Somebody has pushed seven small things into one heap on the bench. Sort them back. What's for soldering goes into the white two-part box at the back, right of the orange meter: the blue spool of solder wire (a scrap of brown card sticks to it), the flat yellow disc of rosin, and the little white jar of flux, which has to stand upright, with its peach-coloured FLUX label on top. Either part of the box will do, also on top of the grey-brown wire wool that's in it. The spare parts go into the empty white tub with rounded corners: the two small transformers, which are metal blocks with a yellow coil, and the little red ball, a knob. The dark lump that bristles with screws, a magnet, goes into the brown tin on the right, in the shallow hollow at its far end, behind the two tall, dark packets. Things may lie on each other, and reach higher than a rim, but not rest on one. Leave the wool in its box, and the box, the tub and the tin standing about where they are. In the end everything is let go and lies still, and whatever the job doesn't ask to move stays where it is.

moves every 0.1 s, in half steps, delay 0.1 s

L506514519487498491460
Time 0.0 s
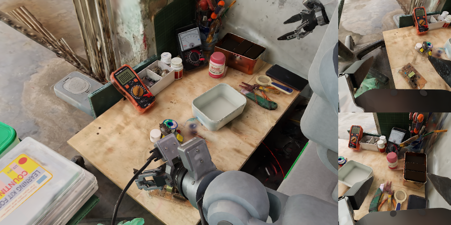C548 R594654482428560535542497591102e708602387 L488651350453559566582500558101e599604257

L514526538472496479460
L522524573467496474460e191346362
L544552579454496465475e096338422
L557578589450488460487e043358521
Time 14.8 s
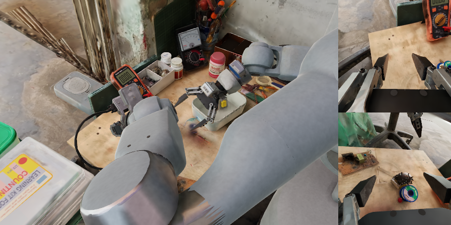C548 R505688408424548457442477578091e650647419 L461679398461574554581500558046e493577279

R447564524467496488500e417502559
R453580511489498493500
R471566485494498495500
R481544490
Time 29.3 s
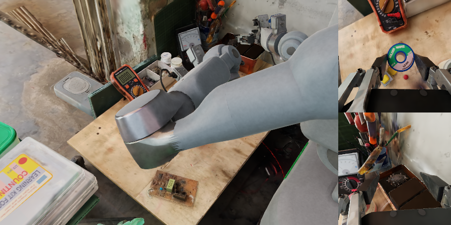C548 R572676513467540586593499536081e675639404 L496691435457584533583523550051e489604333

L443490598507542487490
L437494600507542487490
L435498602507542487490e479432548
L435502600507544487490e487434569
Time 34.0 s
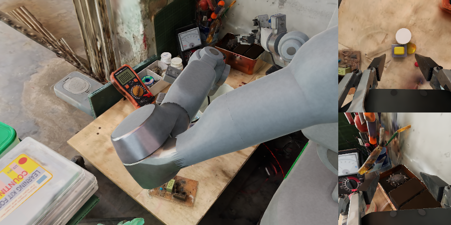C548 R572676513467540586593499536081e675639404 L497699408466594504522504598058e491607323

hold
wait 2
L494528499
L488556497
L493560491
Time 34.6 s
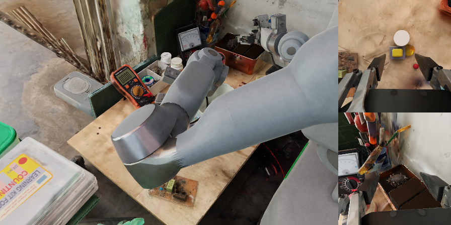C548 R572676513467540586593499536081e675639404 L495704409465594505521503598058e491608324

L497548492
L498530498
L498520496e493490511
L500510498500500500460e491488511
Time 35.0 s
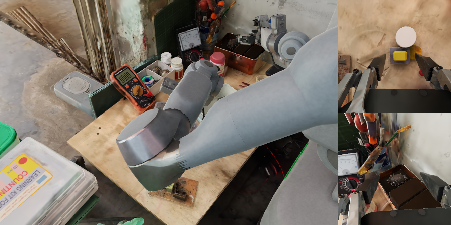C548 R572676513467540586593499536081e675639404 L495711408466594504521503598058e492610324

L498500500500500502460
L500500500500500500460
L502500500500500500460
L502500500500502500461
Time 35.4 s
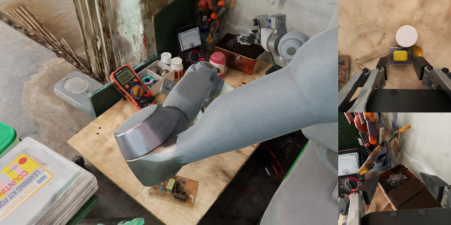C548 R572676513467540586593499536081e675639404 L494711408465594504521503598040e491608325

L502500500500500500460
L502476500
L504450502
L509432513
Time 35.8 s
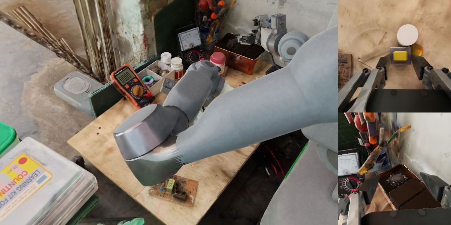C548 R572676513467540586593499536081e675639404 L495707408466594503521504598040e490607326

L516428520
L518444518e484468520
L516460520e483466526
L509480511
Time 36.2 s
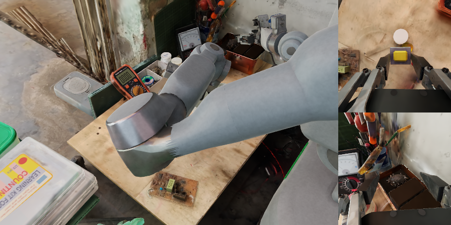C548 R572676513467540586593499536081e675639404 L498696411466594504520503598040e488603327

L504492504
hold
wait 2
L526484517502518500490
L551470534502534502490
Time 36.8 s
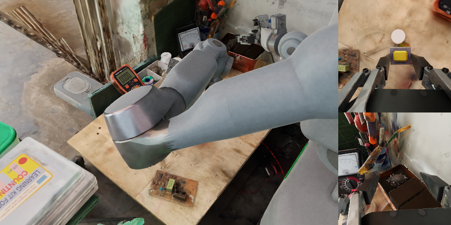C548 R572676513467540586593499536081e675639404 L500694412465594505525504597040e487600330

L577468551504546502490
L588474558506552503490e493476548
L594486558506554501490e496478554
L590494558506554503490
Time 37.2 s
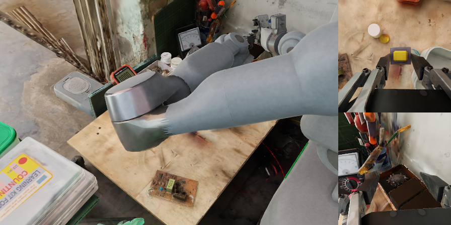C548 R572676513467540586593499536081e675639404 L517689423469593521557501582040e487598338

L591512556504554502490
L591524554504556502490
L575546546504552502490
L564564539504548502490
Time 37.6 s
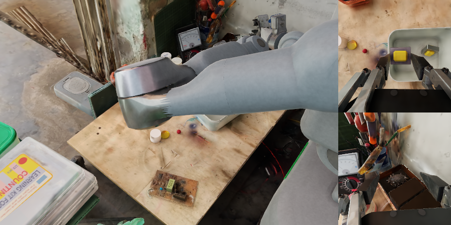C548 R572676513467540586593499536081e675639404 L536693435479591536585499553040e489598347

L538572520502530502490
L517572506500514502490
L504558500e519540494
L500544496e517538488
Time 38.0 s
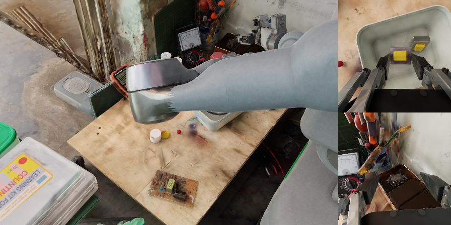C548 R572676513467540586593499536081e675639404 L541706439483590540592500539040e492602351

L500528496
L498516500
L498508502500500500514
L500504500500500500514
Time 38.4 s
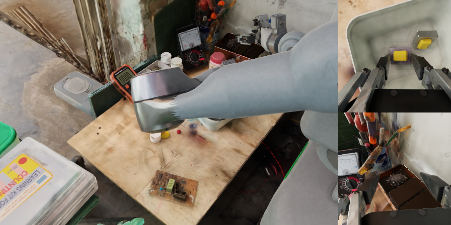C548 R572676513467540586593499536081e675639404 L541709438483590539592500539040e494606350

L502502500498500500512
hold
hold
hold
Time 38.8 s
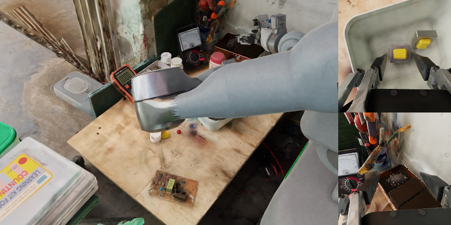C548 R572676513467540586593499536081e675639404 L541709438483591539592500539052e494606350

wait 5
L500474498
L498446498
L477426491498494496500
L458426479495490493500e471470455
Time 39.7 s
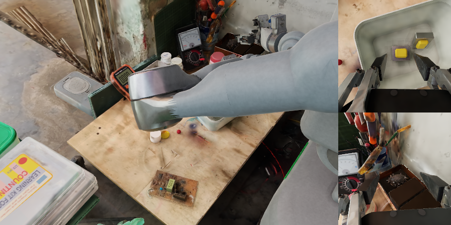C548 R572676513467540586593499536081e675639404 L540702436484592536591500541052e491603347

L429442466491484493477e472474439
L420460457487478491477
L407480452487476493484
L404494453487478493495
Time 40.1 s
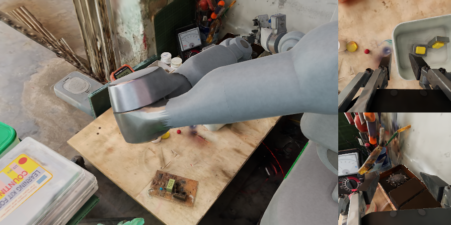C548 R572676513467540586593499536081e675639404 L524694427485596525584499553031e486597337

L414518457487480493500
L423530466489480493500e500508462
L447530472490486495500e505514472
L462524478494488495500
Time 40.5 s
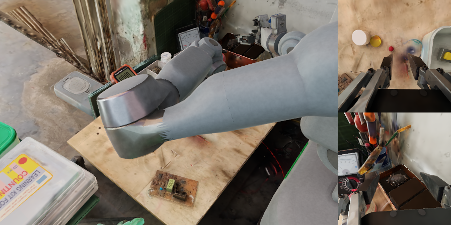C548 R572676513467540586593499536081e675639404 L509699419488598515577500564030e485595329

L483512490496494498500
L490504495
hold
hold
